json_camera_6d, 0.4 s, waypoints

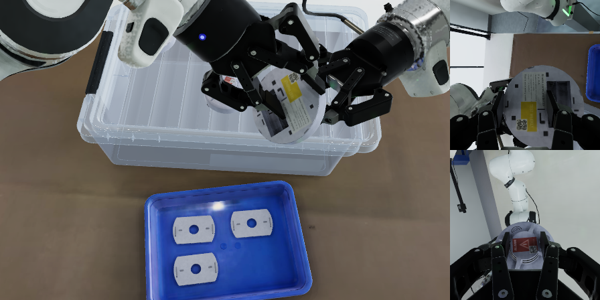R 95 -50 545, -81 55 -19, 56 62 -56, 46. L 87 -61 499, 72 51 46, -68 44 58, 54. Camera 910, -1 -50 -87
{"right": {"position": [0.095, -0.050, 0.545], "rotation": [0.188, 0.558, 0.808, 0.557, 0.617, -0.556], "gripper": 0.046}, "left": {"position": [0.087, -0.061, 0.499], "rotation": [-0.093, 0.734, -0.673, -0.684, 0.444, 0.578], "gripper": 0.054}}

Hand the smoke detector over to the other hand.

{"right": {"position": [0.095, -0.049, 0.544], "rotation": [0.190, 0.557, 0.809, 0.561, 0.614, -0.555], "gripper": 0.006}, "left": {"position": [0.090, -0.060, 0.504], "rotation": [-0.092, 0.733, -0.674, -0.691, 0.440, 0.574], "gripper": 0.066}}
